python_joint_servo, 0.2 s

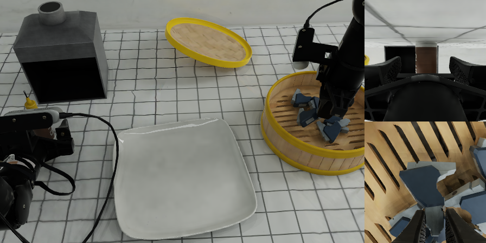R joints 10 120 -98 3 67 -58, 432 -201 76, 7 5 -100, 94 -35 5, 15. L joints 2 119 -33 0 -64 -1, 439 332 38, 95 7 -31, -8 100 0, 83. Camera -4 67 527, 68 -1 -74, -3 -100 -1
right.servo_j([0.174, 2.089, -1.717, 0.044, 1.175, -1.006])
right.gripper.move(0.015)
left.servo_j([0.042, 2.075, -0.577, -0.003, -1.122, -0.016])
left.gripper.move(0.083)

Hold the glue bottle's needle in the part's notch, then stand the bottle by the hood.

right.servo_j([0.216, 1.967, -1.676, -0.007, 1.144, -1.049])
right.gripper.move(0.000)
left.gripper.move(0.082)
